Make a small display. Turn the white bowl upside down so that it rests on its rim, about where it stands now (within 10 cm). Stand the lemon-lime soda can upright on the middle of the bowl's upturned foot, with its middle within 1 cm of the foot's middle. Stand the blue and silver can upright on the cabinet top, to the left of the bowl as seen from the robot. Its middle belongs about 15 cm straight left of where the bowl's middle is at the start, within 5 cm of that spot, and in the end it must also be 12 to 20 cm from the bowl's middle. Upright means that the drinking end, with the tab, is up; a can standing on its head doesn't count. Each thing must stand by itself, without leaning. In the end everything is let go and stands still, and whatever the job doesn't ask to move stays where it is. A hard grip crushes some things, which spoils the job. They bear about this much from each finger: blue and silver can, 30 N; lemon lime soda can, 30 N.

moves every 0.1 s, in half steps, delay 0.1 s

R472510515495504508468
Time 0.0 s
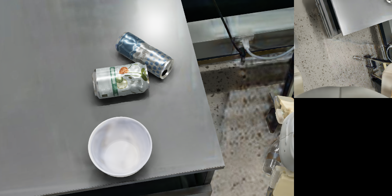C561 R553687327482595524485521403169e569650221

R445520531490506517468
R411534552483508526460
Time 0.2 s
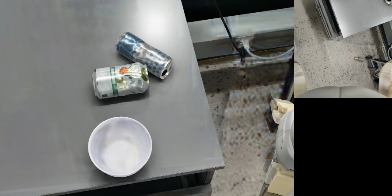C561 R548689330477595521481517403140e569650225

R393540564479512530465
R383546569477512532460
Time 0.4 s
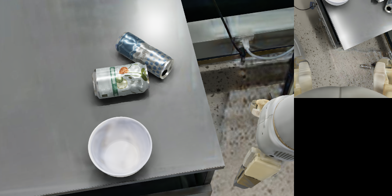C561 R538692335467593516474508404112e569652233

R385546567479510532462
R387546567479510532460
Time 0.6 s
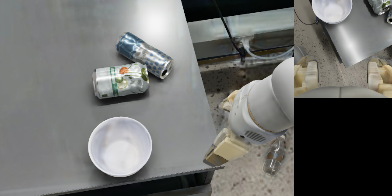C561 R526696342457589511470497405083e568654243

R387546567477512532460
R400544556479510528475
